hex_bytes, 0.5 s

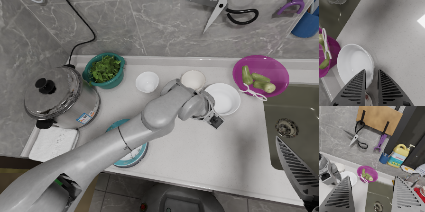R 256 325 58, 22 37 90, 93 -35 -8, 118. L 119 623 264, 34 89 30, -67 45 -59, 34. Camera 694, -13 90 42, 99 15 0

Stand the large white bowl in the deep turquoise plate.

80080080080080080003B7F98229188047FA802FFF
